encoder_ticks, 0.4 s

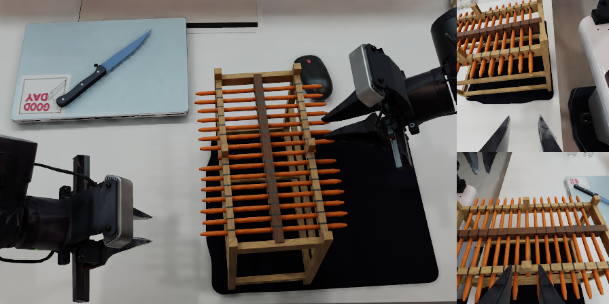R joints -2 109 107 -87 -60 -89, 361 -160 246, 1 86 -51, 100 -2 -1, 25. L joints -17 70 59 -44 47 62, 245 95 210, 13 -80 -58, -98 -2 -18, 29. Camera 0 2 830, 49 -3 -87, -6 -100 1
2025,3285,3261,1063,1369,1031,25,1851,2849,2714,1545,2582,2759,29

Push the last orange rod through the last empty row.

2026,3284,3256,1061,1367,1029,26,1850,2848,2712,1543,2593,2758,30
